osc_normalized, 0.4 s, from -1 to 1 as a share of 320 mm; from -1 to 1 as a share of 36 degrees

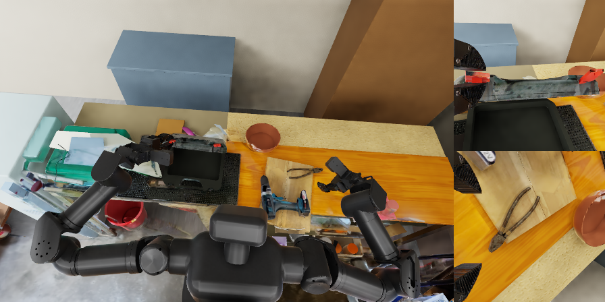R 428 -408 164, 54 17 -82, 69 -65 32, 89. L 471 298 306, 70 -34 -63, -65 7 -76, 16. Camera -128 35 1239, 52 2 -85, 7 -100 2

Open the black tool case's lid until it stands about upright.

[0.033, 0.015, -0.020, -0.088, 0.054, 0.077, -0.59, 0.066, -0.001, 0.035, 0.007, 0.059, 0.010, 0.86]
